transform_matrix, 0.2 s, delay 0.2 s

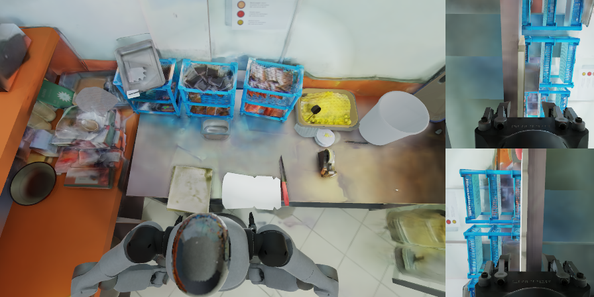R 131 -206 3, 100 8 0, 0 -1 -100, 48. L 103 186 15, 96 -28 -1, 2 1 100, 51. Camera 43 -44 1289, 35 1 -94, 3 -100 0
right matrix: 0.077 -0.004 0.997 0.131 -0.997 -0.010 0.077 -0.206 0.010 -1.000 -0.005 0.003; gripper: 0.048
left matrix: 0.275 0.015 0.961 0.103 0.961 0.012 -0.276 0.186 -0.015 1.000 -0.011 0.015; gripper: 0.051

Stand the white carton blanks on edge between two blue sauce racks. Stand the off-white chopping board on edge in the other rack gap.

right matrix: 0.053 -0.002 0.999 0.134 -0.999 -0.004 0.053 -0.211 0.004 -1.000 -0.003 0.005; gripper: 0.049
left matrix: 0.250 -0.004 0.968 0.103 0.968 -0.003 -0.250 0.190 0.004 1.000 0.003 0.007; gripper: 0.050
